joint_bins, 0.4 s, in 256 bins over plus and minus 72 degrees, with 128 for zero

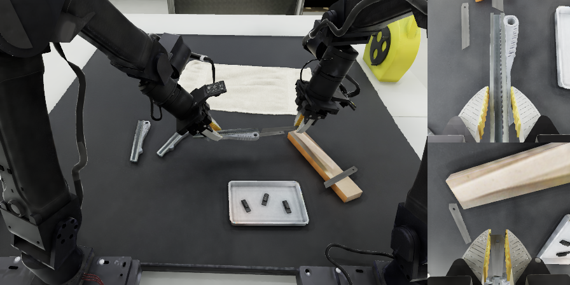R joints 11 112 77 -56 -15 91, 338 -159 74, -5 25 -97, -99 -15 1, 12. L joints -19 104 55 -18 36 52, 308 35 76, 8 -65 -75, -99 -14 2, 22. Camera -185 19 509, 73 3 -69, 4 -100 0

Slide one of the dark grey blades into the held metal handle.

131 128 128 129 128 131 20 128 128 128 128 128 128 0
